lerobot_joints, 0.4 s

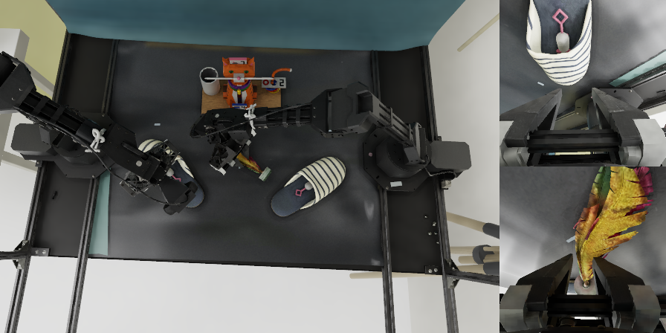R joints -1 44 -25 12 92 31, -33 -3 31, -22 -35 -91, 82 -57 1, 22. L joints -25 -3 27 5 85 15, -88 232 136, 21 26 -94, -75 66 1, 37. Camera -269 -23 943, 23 0 -97, 4 -100 1
{"right_j1.pos": -1.2, "right_j2.pos": 44.1, "right_j3.pos": -25.3, "right_j4.pos": 12.1, "right_j5.pos": 91.9, "right_j6.pos": 31.5, "right_grip.pos": 34, "left_j1.pos": -24.9, "left_j2.pos": -2.8, "left_j3.pos": 26.9, "left_j4.pos": 5.2, "left_j5.pos": 85.3, "left_j6.pos": 14.8, "left_grip.pos": 57}

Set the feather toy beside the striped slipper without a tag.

{"right_j1.pos": -1.6, "right_j2.pos": 45.2, "right_j3.pos": -24.6, "right_j4.pos": 11.9, "right_j5.pos": 89.9, "right_j6.pos": 30.9, "right_grip.pos": 0, "left_j1.pos": -24.9, "left_j2.pos": -2.8, "left_j3.pos": 26.9, "left_j4.pos": 5.2, "left_j5.pos": 85.2, "left_j6.pos": 14.8, "left_grip.pos": 57}
